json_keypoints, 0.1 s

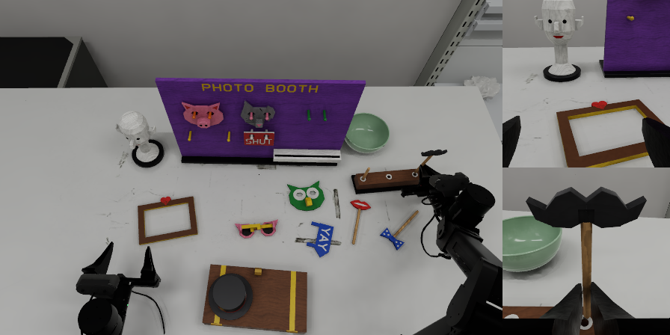R 467 -448 85, 96 8 -27, 9 -100 2, 6. L 241 299 99, 99 -4 -11, -4 -100 2, 88. Camera 5 0 908, 49 1 -87, 1 -100 -1
{"right": {"points": [352.3, -458.1, 116.8, 466.2, -435.0, 84.4, 468.7, -461.0, 84.9]}, "left": {"points": [121.5, 304.8, 112.7, 238.3, 245.7, 99.8, 242.8, 353.3, 98.1]}}

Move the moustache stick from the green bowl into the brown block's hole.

{"right": {"points": [349.2, -457.0, 97.4, 461.8, -437.0, 59.6, 463.5, -457.0, 59.4]}, "left": {"points": [121.5, 304.8, 112.7, 238.3, 245.7, 99.8, 242.8, 353.3, 98.2]}}
